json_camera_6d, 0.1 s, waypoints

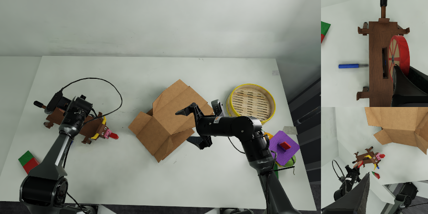R 86 66 689, -64 6 76, 39 89 25, 99. L -375 25 840, -50 11 86, 40 -85 34, 12. Camera 943, -2 -43 -91
{"right": {"position": [0.086, 0.066, 0.689], "rotation": [0.662, -0.456, 0.596, 0.386, 0.888, 0.251], "gripper": 0.099}, "left": {"position": [-0.375, 0.025, 0.840], "rotation": [-0.767, -0.513, -0.386, 0.397, -0.852, 0.342], "gripper": 0.012}}

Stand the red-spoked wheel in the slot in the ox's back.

{"right": {"position": [0.085, 0.065, 0.690], "rotation": [0.662, -0.463, 0.589, 0.391, 0.884, 0.256], "gripper": 0.100}, "left": {"position": [-0.385, 0.028, 0.851], "rotation": [-0.762, -0.518, -0.388, 0.384, -0.844, 0.373], "gripper": 0.000}}
